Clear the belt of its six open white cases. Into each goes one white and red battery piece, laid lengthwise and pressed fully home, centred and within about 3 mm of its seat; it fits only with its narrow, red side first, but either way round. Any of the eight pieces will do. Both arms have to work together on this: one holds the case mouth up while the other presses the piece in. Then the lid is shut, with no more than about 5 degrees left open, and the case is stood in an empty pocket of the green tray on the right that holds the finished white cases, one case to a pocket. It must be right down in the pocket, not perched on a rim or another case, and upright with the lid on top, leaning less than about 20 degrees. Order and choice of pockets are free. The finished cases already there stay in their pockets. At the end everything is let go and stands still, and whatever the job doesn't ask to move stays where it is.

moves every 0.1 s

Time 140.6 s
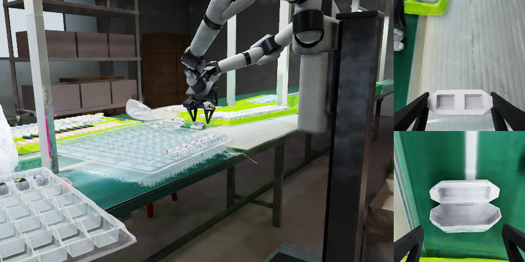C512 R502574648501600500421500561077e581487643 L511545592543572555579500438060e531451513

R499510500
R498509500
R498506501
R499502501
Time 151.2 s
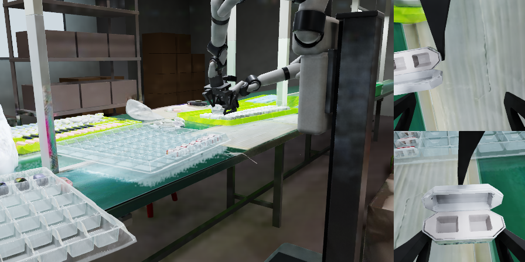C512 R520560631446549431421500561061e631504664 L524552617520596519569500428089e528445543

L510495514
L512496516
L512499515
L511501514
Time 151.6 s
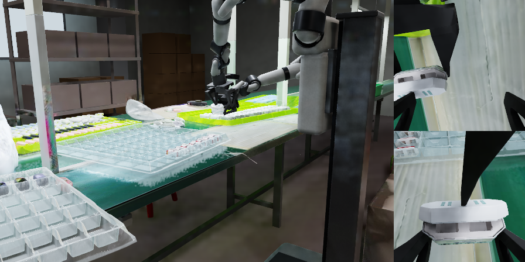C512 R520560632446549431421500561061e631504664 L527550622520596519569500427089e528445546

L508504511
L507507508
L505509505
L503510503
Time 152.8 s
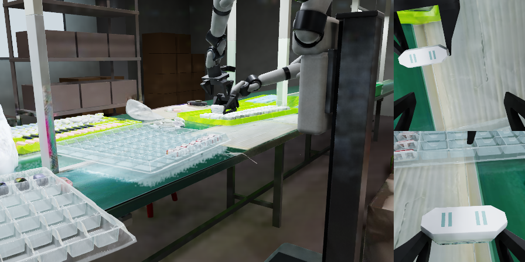C512 R520559630444548432422498563061e632504664 L522542616521596520568500427089e531440538

R521517458499505499490 L444501487
R524524463500506497490 L439510494
R520524471501506498490 L441515502501497499500
R516522475500505499490 L448516506502496498500e482531511
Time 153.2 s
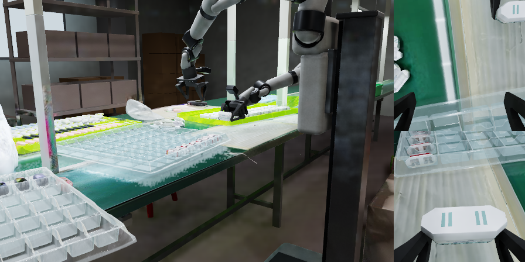C512 R527565613439546435427499568061e637508662 L493543613518596522572502430089e527447538

R511525487500503498490 L462518513504492497489e484531511
R508527494 L470522516506487495489
R503523501 L477523519508482495494
R501516500 L479521524510478495500
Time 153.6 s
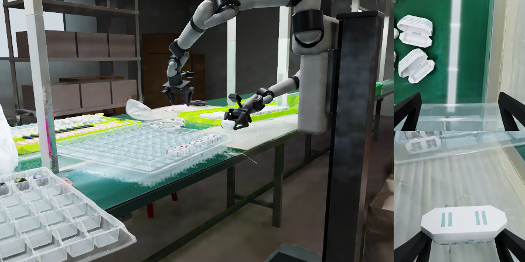C512 R530573610439548436428501570061e637511660 L481548618517593532582504443077e522456542

R500508500 L482520526511477495500
R501505500 L482521526511477495500
R501504500501500500522 L481522523510476495500
R502504500501500500522 L481522523510476494500
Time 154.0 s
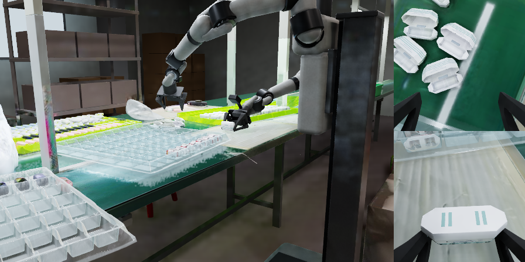C512 R529574610439547437428500570069e637512659 L471555629507584553598505478078e519468547

R502503500500500500521 L482523524510478494500
R502504501500500500505 L483523523510479495500
R501504502 L490527517507484496500
R501503501 L495530511504489497500
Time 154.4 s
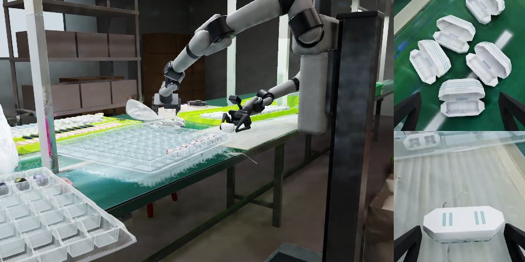C512 R529575610439547437428500570081e637512659 L464562636497577563600502503078e519477552

L499521506502495498500
L502509504
L501500504
L500498503
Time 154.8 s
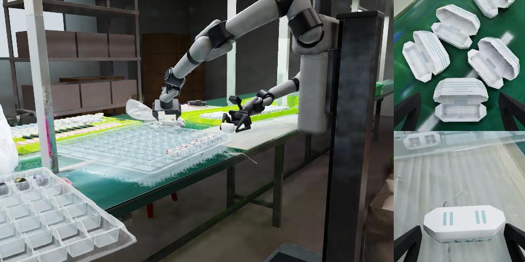C512 R530575610439547437428500570081e637513659 L464568636496577563600499508078e519481554

L500499503
L500499503
L500499502
hold
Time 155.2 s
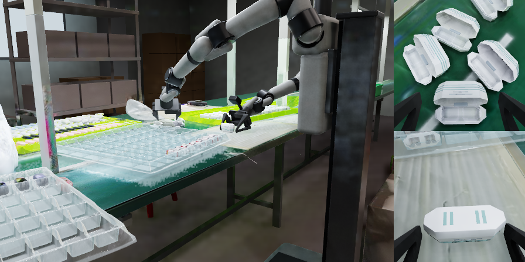C512 R530575610439547437428500570081e637512659 L464567637496577564600499508078e519482554

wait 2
R500498500508500492500 L500509502
R499497500515499485500 L501518504
R499495501519499482500 L504522504
R496491501519499484500 L507522502
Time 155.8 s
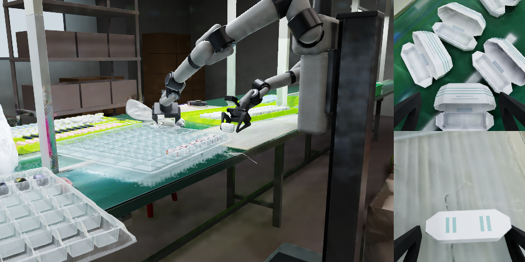C512 R530576610449567446428501569081e632508661 L463571638494576564600501509078e520484557

R496491502519499484500 L505515502
R495489499518498484500 L503513500
R495488497518498484500 L503509500
R495489496518498484500 L504506500
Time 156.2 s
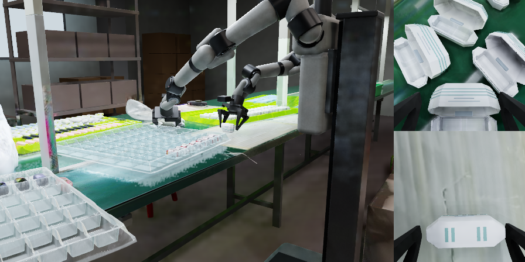C512 R530573611469589466427500568081e617503661 L463576639494576564600501509078e521487559

R495493498511499490500 L503503500500500499460
R496495497503499497500 L502502500500500499460
L502502500500500499460
R503501502 L502502500500500499460
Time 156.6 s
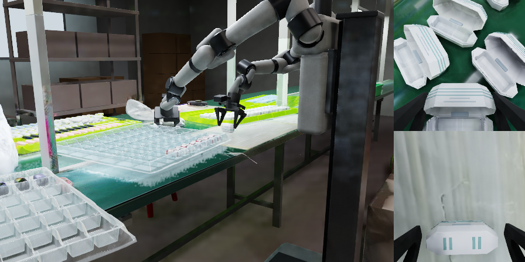C512 R528571609476594475426499568081e609501659 L463576639494576564600500509064e521487559

R503500502 L502502500500500500460
R503500501 L502502500500500500460
R502500502500500500460 L501502498
R501501501500500500460 L500502498
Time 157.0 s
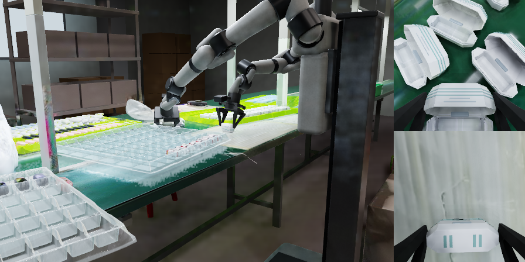C512 R529572610476594475426500568066e609501659 L463576639494576564600500509064e521487559

R501501501501500500460
R500499499500500500460
R499499499500500500460
R499500499500500500460
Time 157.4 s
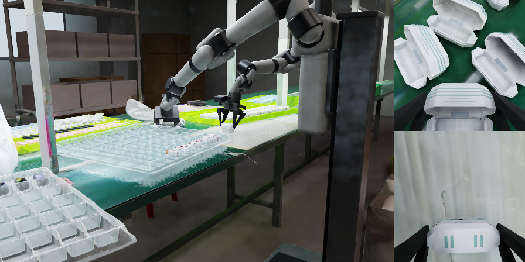C512 R529572610476594475426500568064e609501659 L463576639494576564600500509064e521487559

L501493499
L501485499
R500491500 L500471500
R500482500 L491458497
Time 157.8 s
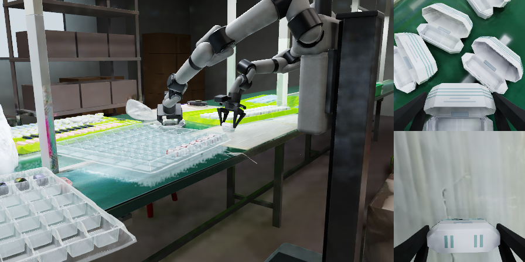C512 R530570610477594475426500568064e609500659 L466571640497576565600498508064e520484556

R499469502 L499458500500504502490
R498463506 L509466502499509502490
R500470521 L528482507499516500490
R501480534500501500490 L538490511499521500490
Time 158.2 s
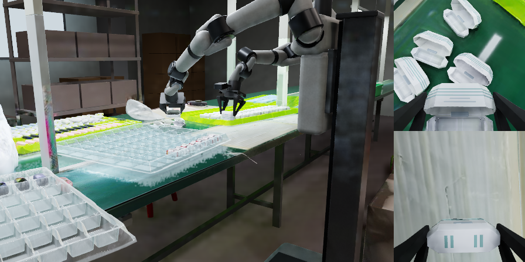C512 R529559611477594474426500567064e610494661 L471561642503576565600499496064e519477553

R503491553501503500490 L545495513500525501490
R503497564501504500490 L546495515500526502490
R504500570502504500490 L546495516500526501490
R503499571502503501490 L547495517500527501490
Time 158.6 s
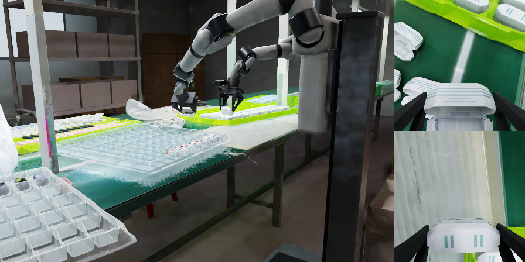C512 R531557632477594474428502570064e619484666 L488561646524576560593499463064e519476554

R503499568502503501490 L543500516500523501490
R504500569502503500490 L534506513500518501490
R505499568501503500490e510486502 L521515507500511501490
R504498567 L510524502499506500490
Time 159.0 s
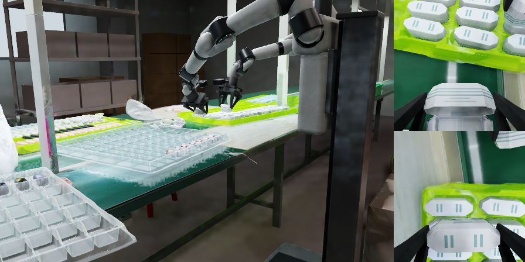C512 R532558661476594475431501572064e625479667 L503564652539576552580501440064e521478559

R504498567501503500490 L504530499
R504498566502503500490 L501529499e503523506
R504500565 L502520503e502519504
R504501563500502500490 L502516501
